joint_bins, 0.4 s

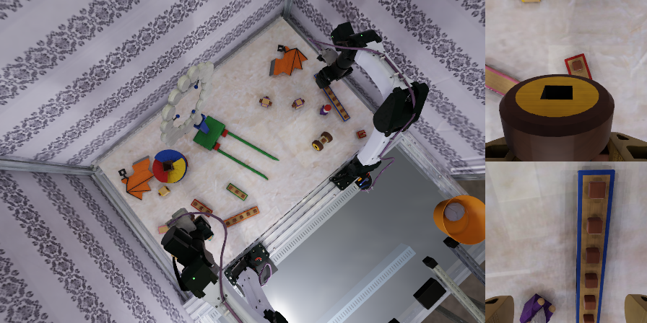R joints -23 116 99 -72 -2 -12, 365 -449 99, 3 1 -100, -18 -98 -2, 66. L joints 9 67 62 -59 4 9, 271 325 179, 43 -1 -90, -4 -100 -1, 42. Camera 259 98 950, 9 -6 -99, -65 -76 -1

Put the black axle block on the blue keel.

126 142 136 131 129 128 174 128 128 128 128 128 128 0
